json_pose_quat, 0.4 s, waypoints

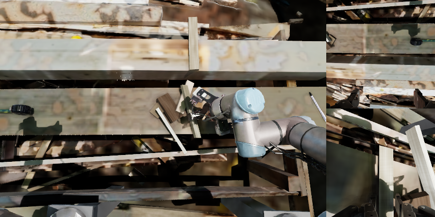R 428 -65 711, 3 42 -91, -30 87 39, 35. L 371 446 1173, 48 -1 -88, -2 100 -2, 88. Camera 261 47 1548, 23 2 -97, 2 -100 -1
{"right": {"position": [0.428, -0.065, 0.711], "rotation": [0.049, -0.147, 0.966, 0.209], "gripper": 0.035}, "left": {"position": [0.371, 0.446, 1.173], "rotation": [0.247, -0.011, 0.969, -0.009], "gripper": 0.088}}

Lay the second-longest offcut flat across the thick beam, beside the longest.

{"right": {"position": [0.427, -0.064, 0.714], "rotation": [0.048, -0.147, 0.966, 0.210], "gripper": 0.000}}
